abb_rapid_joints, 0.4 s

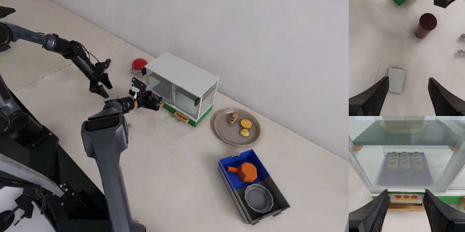R joints 47 141 -94 90 -47 -58, 456 62 74, 90 0 -44, 0 -100 1, 53. L joints 6 107 -54 -38 43 82, 341 255 74, 19 -38 -90, -75 -65 12, 65. Camera 44 -403 698, 48 40 -78, 65 -76 0
T_ROB_R: MoveAbsJ [47.2,140.5,-94.3,89.7,-47.5,-58.0], vmax, fine, tool0;
T_ROB_R: g_MoveTo 53.3;
T_ROB_L: MoveAbsJ [5.8,106.8,-54.5,-37.6,43.1,82.0], vmax, fine, tool0;
T_ROB_L: g_MoveTo 64.8;

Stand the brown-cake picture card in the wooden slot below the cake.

T_ROB_R: MoveAbsJ [47.1,140.2,-94.1,89.1,-47.4,-57.2], vmax, fine, tool0;
T_ROB_R: g_MoveTo 47.9;
T_ROB_L: MoveAbsJ [7.6,108.5,-55.4,-35.1,41.5,90.2], vmax, fine, tool0;
T_ROB_L: g_MoveTo 65.3;
